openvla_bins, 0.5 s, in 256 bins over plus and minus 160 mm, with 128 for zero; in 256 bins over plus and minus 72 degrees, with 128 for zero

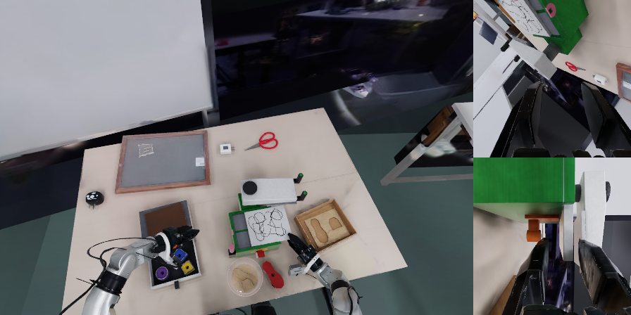R 187 281 981, -65 -65 38, 0 -51 -86, 29. L -139 229 884, 71 -17 69, -70 -4 71, 36. Camera 1067, 1 -50 -87

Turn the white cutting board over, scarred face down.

122 122 132 128 128 128 92 128 128 128 128 128 128 113
